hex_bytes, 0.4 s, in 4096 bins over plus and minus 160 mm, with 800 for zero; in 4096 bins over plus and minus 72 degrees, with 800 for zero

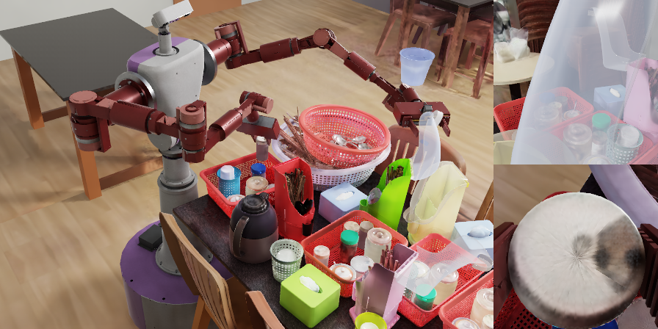R 59 1090 1757, 22 85 48, 92 -1 -40, 47. L 581 877 1462, 3 1 -100, -100 0 -3, 91. Camera 1281, 0 56 83, 100 0 0

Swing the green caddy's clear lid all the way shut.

7E880C7BE8008018018D58048A87A77A97C78DD011
